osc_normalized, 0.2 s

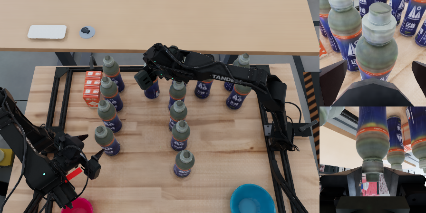R 234 50 242, 56 53 -64, -69 72 0, 39. L -45 240 189, 65 -55 -53, -64 -77 1, 76. Camera -293 4 1018, 42 1 -91, -1 -100 -1

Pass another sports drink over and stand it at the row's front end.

[0.002, -0.001, -0.014, -0.025, 0.011, 0.003, 1.00, 0.001, 0.001, -0.002, 0.000, 0.000, 0.000, -0.93]
